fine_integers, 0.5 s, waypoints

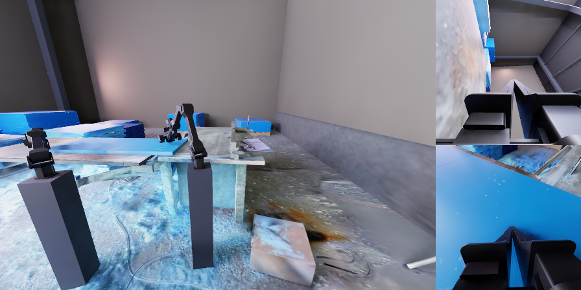R 466 -150 41, 65 35 -67, 48 -88 0, 0. L 556 870 109, 74 64 21, -17 -13 98, 0. Camera -842 -387 378, 95 -14 -28, -15 -99 0
46628,-14978,4088,-26225,-6642,-11573,0,55609,87046,10880,6796,14947,18507,0

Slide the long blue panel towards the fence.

46627,-14978,4088,-26225,-6642,-11573,0,55638,86771,10759,6963,14856,18348,0
